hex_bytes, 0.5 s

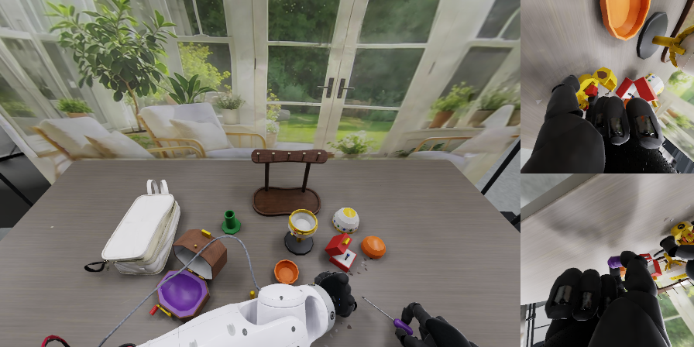R 306 573 133, -54 68 50, -71 -6 -70, 14, tips -12 -138 203, -2 -153 194, -10 -118 108, 4 -115 107, 15 -113 96. L 160 600 184, -6 99 11, 87 0 50, 27, tips -15 138 198, -4 162 186, -8 128 111, 4 125 96, 20 119 86. Camera 616, 0 68 73, 100 0 0

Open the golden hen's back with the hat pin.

6C15239917F37C1758FFF8008008008008008008008008008008008008008008008007FA800792802B0EFFF800800800800800800800800800800800800800800800
